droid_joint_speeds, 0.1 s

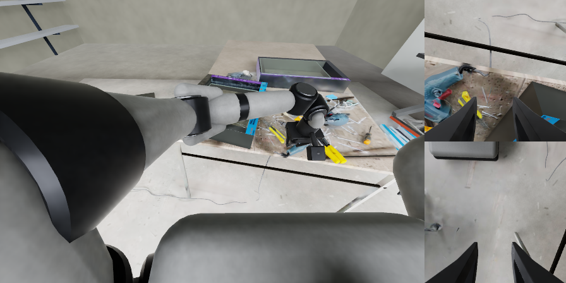R joints -22 128 -52 -107 12 -41 -45, 235 -479 188, -2 25 -97, 100 4 -1, 31. L joints -61 -13 -68 -75 -43 -13 -86, 445 -241 184, 20 -1 -98, -1 100 -1, 33. Torso joints 678. Base. Camera 63 61 588, 70 -1 -71, -1 -100 0

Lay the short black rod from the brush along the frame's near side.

[0.00, 0.00, 0.00, 0.00, 0.00, 0.00, 0.00, 0.66, 0.00, 0.00, 0.00, 0.00, 0.00, 0.00, 0.00, 0.62, 0.000, 0.036, -0.032, 0.00]
